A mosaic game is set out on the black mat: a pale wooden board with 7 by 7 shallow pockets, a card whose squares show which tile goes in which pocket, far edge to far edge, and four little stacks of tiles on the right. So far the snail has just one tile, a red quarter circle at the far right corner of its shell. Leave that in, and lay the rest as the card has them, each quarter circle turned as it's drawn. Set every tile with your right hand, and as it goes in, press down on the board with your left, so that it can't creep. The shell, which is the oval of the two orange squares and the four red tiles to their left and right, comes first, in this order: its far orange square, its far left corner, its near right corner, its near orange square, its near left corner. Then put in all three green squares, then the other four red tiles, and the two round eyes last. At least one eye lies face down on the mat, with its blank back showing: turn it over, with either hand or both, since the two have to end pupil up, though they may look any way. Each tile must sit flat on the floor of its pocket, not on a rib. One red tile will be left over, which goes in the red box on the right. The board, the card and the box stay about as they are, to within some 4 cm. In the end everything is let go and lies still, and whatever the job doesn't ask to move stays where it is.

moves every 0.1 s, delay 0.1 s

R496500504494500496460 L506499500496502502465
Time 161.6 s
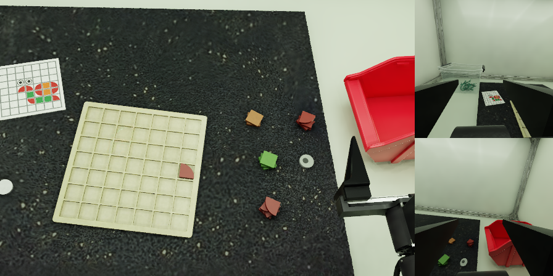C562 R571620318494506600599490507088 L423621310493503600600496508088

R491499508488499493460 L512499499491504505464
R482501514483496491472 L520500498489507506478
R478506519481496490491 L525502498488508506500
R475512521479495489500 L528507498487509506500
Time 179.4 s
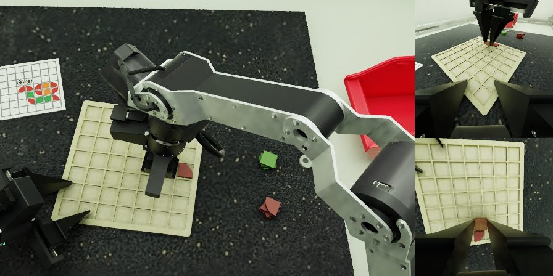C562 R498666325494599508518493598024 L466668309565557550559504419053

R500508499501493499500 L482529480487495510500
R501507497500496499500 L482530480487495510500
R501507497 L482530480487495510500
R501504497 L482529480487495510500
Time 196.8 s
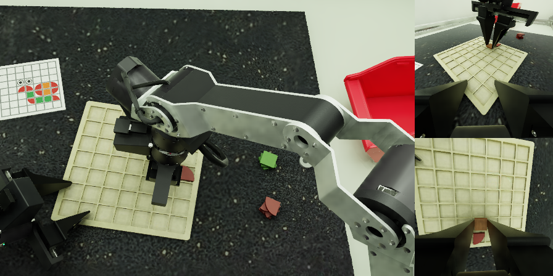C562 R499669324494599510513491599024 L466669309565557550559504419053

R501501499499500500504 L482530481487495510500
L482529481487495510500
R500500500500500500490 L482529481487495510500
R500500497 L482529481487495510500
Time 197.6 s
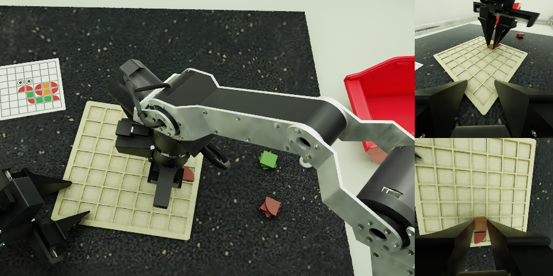C562 R500669323494599510514491599024 L466669309565557550559504419053

R502501497499500500504 L482529481487495510500
R501501497 L482529481487495510500
R501501497499499499490 L482530481487495510500
R501500497 L482529481487495510500
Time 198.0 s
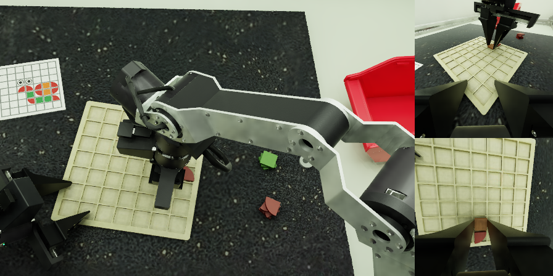C562 R500669323494599511514490599024 L466669309565557550559504419053

R501500497499500499504 L482529481487495510500
R501500498 L482529481487495510500
R500500498499500500490 L482529481487495510500
L482529481487495510500
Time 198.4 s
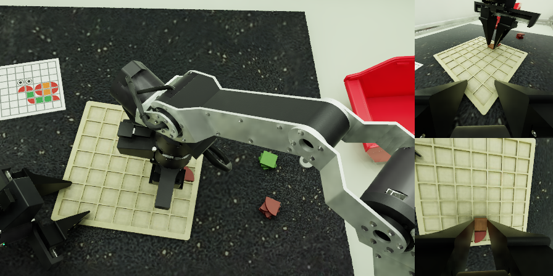C562 R500669323494599511514490599024 L466669309564557550559504419053

R500500498500500500504 L482529481487495510500
R500500499500500500509 L482529481487495510500
R499500500 L482529481487495510500
R499500500500500500514 L482530481487495510500
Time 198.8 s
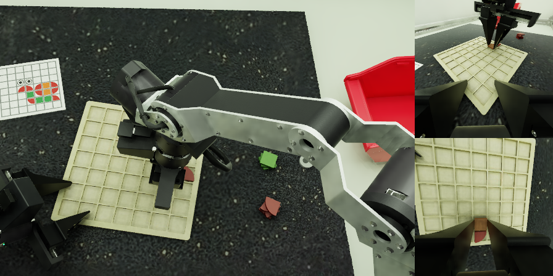C562 R500669323494599511514490599024 L466669309564557550559504419053

L482529481487495510500
R498500501500500500496 L482529481487495510500
R498500502501500501491 L482529481487495510500
R498500502501500501495 L482529481487495510500
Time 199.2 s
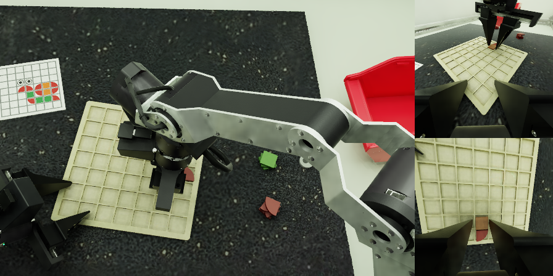C562 R501669322495599509514491599030 L466669309564557550559504419053

R498499502 L482529481487495510500
R499499502 L482529481487495510500
R499499502 L482529481487495510500
R499496503495500497500 L482529481487495510500
R500492505489500494500 L482529481487495510500
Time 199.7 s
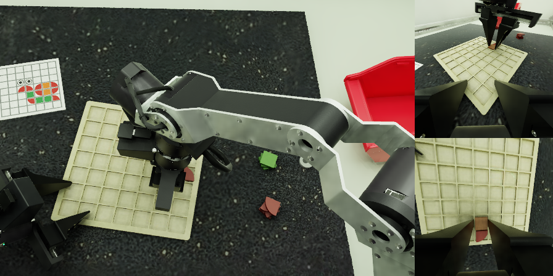C562 R501669322496600509513492599028 L466669309564557550559504419053

R499494504492500496507 L482529481487495510500
R499500504497501498507 L482529481487495510500
R501506500 L482529481487495510500
R502509499 L482530481487495510500
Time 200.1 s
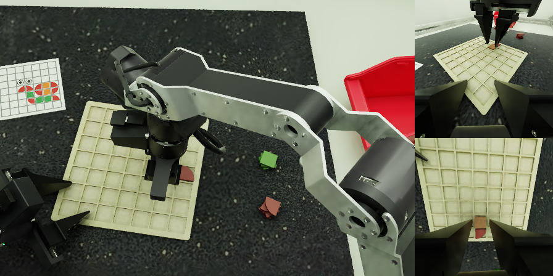C562 R500667323500600501513499599034 L466669309564557550559504419053

R501506498 L482529481487495510500
R500503497 L482529481487495510500
R500502495 L482529481487495510500
R500501494 L482529481487495510500
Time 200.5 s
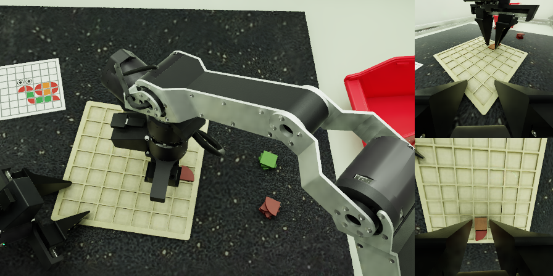C562 R500668322501600500514500599034 L466669309564557550559504419053

R500501495 L482529481487495510500
R500500497 L482529481487495510500
R500494498 L482529481487495510500
R500488498 L482529481487495510500
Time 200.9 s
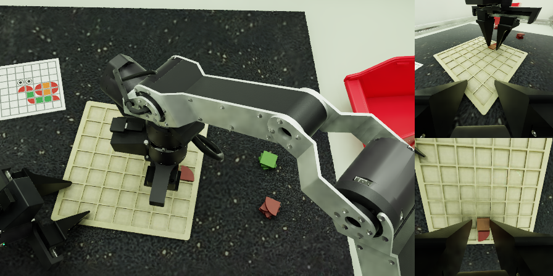C562 R500669321501600500514500599034 L466669309564557550559504419053

R511484495500502500500 L482529481487495510500
R521483491500504500500 L482530481487495510500
R531484488501505500500 L482529481487495510500
R537486488501506501500 L482529481487495510500
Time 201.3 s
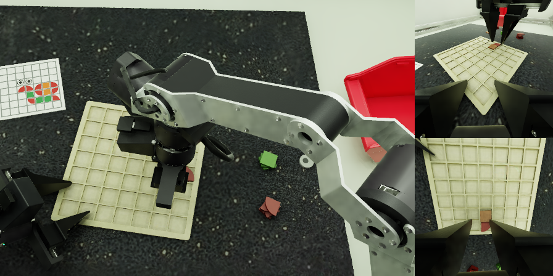C562 R504665319501600500516500599034 L466669309564557550559504419053

R539487489501506501500 L482529481487495510500
R525490494501504501500 L482529481487495510500
R524492493501503501500 L482529481487495510500
R530493490501504501500 L482529481487495510500
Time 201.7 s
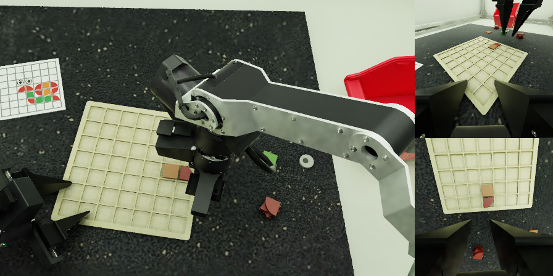C562 R516661315501600500522500597034 L466669309564557550559504419053

R539493487500505500500 L482529481487495510500
R527494492500504500500 L482530481487495510500
R525496493501504501500 L482529481487495510500
R528498491501504500500 L482529481487495510500
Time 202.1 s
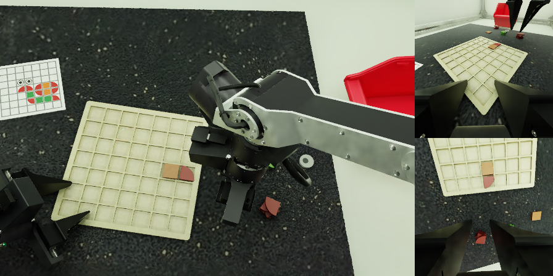C562 R527660312501600500527500596034 L466669309564557550559504419053

R531498489500504500500 L482529481487495510500
R526497492500503500500 L482529481487495510500
R521499494501504500500 L482529481487495510500
R516500495501504500500 L482530481487495510500
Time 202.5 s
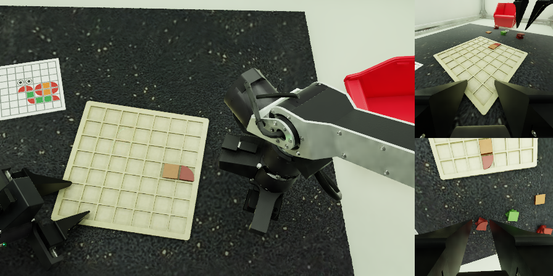C562 R537660309501600500531500595034 L466669309564557550559504419053

R513501496500504500500 L482529481487495510500
R511501498501503500500 L482529481488495510500
R510501498501502500500 L482529481487495510500
R508500498 L482529481487495510500
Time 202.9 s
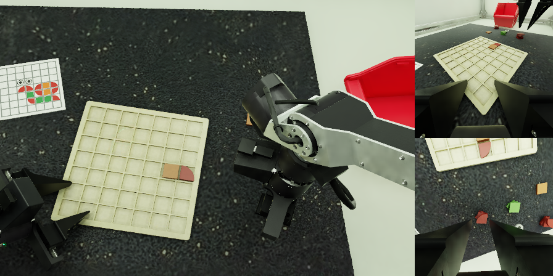C562 R541661307501600500535500594034 L466669309564557550559504419053

R505503499500503500500 L482529481487495510500
R503505500500504500500 L482529481487495510500
R502507500500503500500 L482529481487495510500
R502505499 L482530481487495510500
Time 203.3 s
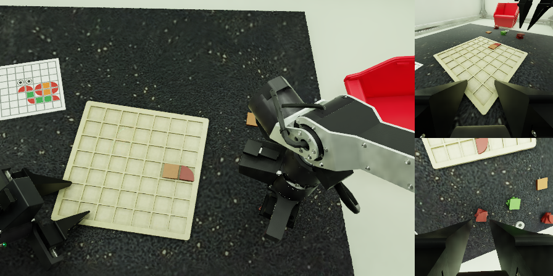C562 R542661307500600501538499593034 L466669309564557550559504419053

R502503499 L482529481487495510500
R502501499 L482529481487495510500
L482530481487495510500
L482529481487495510500
L482529481487495510500
L482529481487495510500
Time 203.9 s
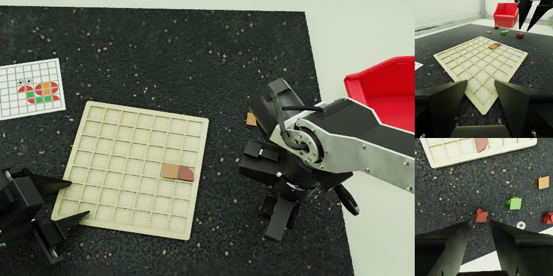C562 R543662307500600501538499592034 L466669309564557550559504419053

L482529481487495510500
L482529481487495510500
L482529481487495510500
R495499502500507500500 L482529481487495510500
R489497505500514500500 L482529481488495510500
R480496508500516500500 L482529481487495510500
R474495511500516500500 L482529481487495510500
